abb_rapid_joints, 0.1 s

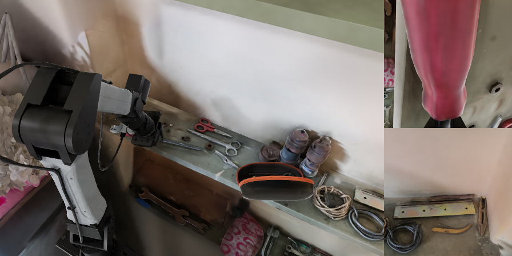R joints -18 52 66 -48 -16 -9, 276 -352 761, 84 1 -54, 0 -100 -2, 98. L joints 17 95 48 -21 15 -88, 341 370 476, 43 -14 -89, 89 23 39, 9. Camera -118 8 1149, 60 32 -74, 48 -88 1
T_ROB_R: MoveAbsJ [-17.9,51.7,65.6,-47.9,-15.9,-9.3], vmax, fine, tool0;
T_ROB_R: g_MoveTo 98.1;
T_ROB_L: MoveAbsJ [17.4,94.5,47.8,-20.6,15.4,-87.5], vmax, fine, tool0;
T_ROB_L: g_MoveTo 9.0;

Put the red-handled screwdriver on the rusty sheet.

T_ROB_R: g_MoveTo 98.2;
T_ROB_L: MoveAbsJ [22.0,90.4,55.7,-32.2,17.1,-82.8], vmax, fine, tool0;
T_ROB_L: g_MoveTo 0.0;
